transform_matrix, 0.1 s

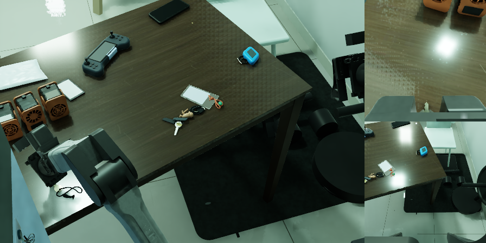R 336 -246 311, 74 1 -67, 1 -100 1, 73. L 481 518 13, 51 34 -79, 56 -83 0, 6. Camera -320 350 1094, 64 -17 -75, -26 -97 0
right matrix: 0.669 0.015 0.743 0.336 0.015 -1.000 0.006 -0.246 0.743 0.008 -0.669 0.311; gripper: 0.073
left matrix: 0.659 0.557 0.506 0.481 0.440 -0.831 0.341 0.518 0.610 -0.002 -0.792 0.013; gripper: 0.006

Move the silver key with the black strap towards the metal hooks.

left gripper: 0.030
